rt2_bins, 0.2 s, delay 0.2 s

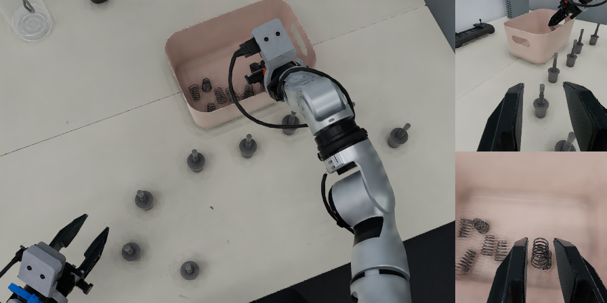R 470 -175 90, 68 12 -72, 16 -99 -2, 23. L 272 151 161, 63 -76 -17, -76 -64 2, 33. Camera 73 17 954, 29 -10 -95, -32 -95 0

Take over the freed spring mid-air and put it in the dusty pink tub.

0 117 130 145 130 122 140 102 128 128 129 127 128 128 147
